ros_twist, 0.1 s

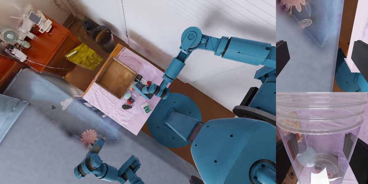R 455 -23 63, 22 16 -96, -97 14 -19, 52. L 467 427 188, 2 0 -100, 3 -100 0, 72. Camera 429 21 1052, 3 -4 -100, -83 -56 0

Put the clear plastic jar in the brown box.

right_twist: {linear: {x: 0.130, y: -0.026, z: 0.155}, angular: {x: 0.19, y: -0.16, z: -0.60}}
right_gripper: {position: 0.041}
left_twist: {linear: {x: 0.000, y: 0.000, z: 0.000}, angular: {x: 0.00, y: 0.00, z: 0.00}}
left_gripper: {position: 0.072}
